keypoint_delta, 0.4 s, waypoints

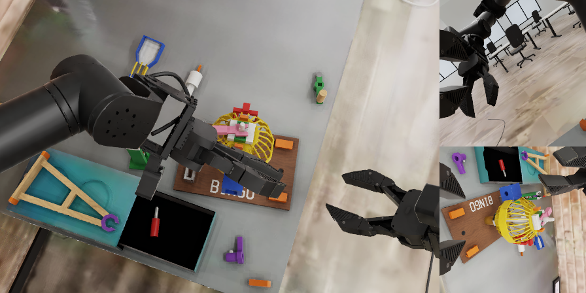R 221 832 200, -70 57 43, 53 0 85, 61. L 89 725 193, 88 30 -37, 0 78 63, 36. Camera 1013, 0 94 33, 100 0 0

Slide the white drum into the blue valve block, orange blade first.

R500500500498500496502500504 L490507515534418544518390581
